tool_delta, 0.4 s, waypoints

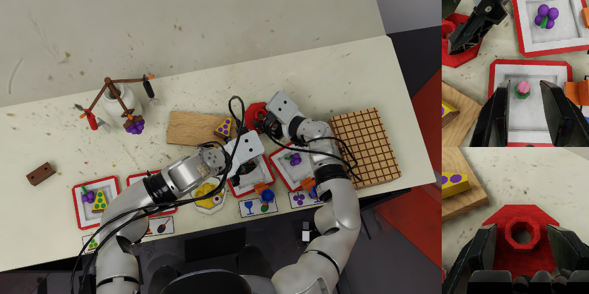R 95 914 352, -66 57 49, 59 0 81, 45. L 66 875 233, 61 75 26, 40 0 -92, 25. Camera 935, 0 96 29, 100 0 0

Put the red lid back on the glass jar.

R498500500501499500501 L500500500500500500503
